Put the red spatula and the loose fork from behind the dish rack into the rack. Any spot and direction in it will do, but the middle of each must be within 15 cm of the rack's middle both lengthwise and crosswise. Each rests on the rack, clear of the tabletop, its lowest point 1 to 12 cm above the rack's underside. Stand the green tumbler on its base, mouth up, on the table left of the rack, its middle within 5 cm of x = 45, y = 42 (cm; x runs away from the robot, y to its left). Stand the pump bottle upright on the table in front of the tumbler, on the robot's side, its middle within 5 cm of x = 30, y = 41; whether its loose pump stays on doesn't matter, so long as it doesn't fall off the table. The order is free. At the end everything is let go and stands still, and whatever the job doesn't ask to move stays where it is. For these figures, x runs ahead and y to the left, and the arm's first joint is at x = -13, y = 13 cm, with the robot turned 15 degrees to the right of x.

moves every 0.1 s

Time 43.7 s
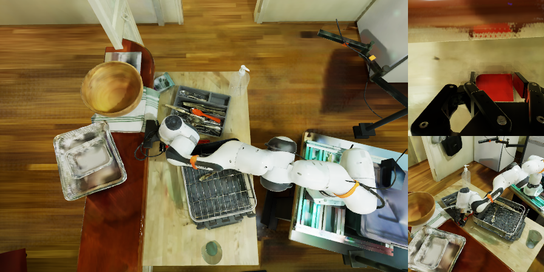C573 R444806329469595500506501600055e575727287

R497496501
hold
hold
hold
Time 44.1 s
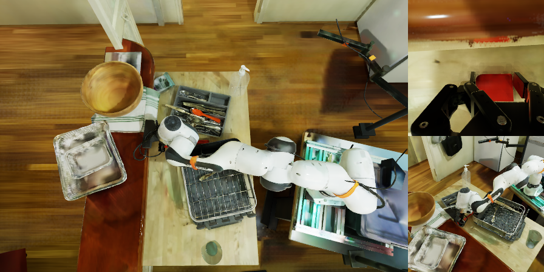C573 R443806329469595501506501600055e575728288

hold
hold
hold
hold
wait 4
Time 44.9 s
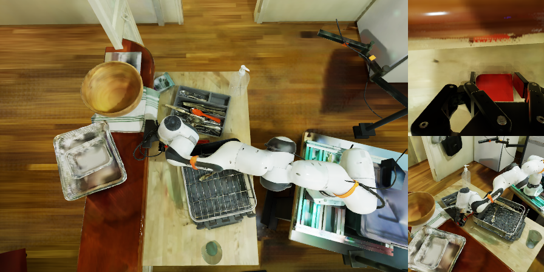C573 R443806330469595502507500600055e575728288

hold
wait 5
R500499499500499500515
R500499499500499500515
R501499499500499500515
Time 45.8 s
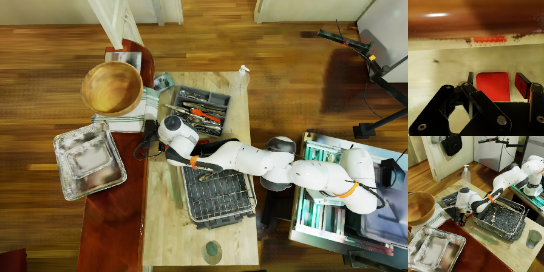C573 R443806329469595502506501600065e575728288

R501499499500500500509
hold
hold
hold
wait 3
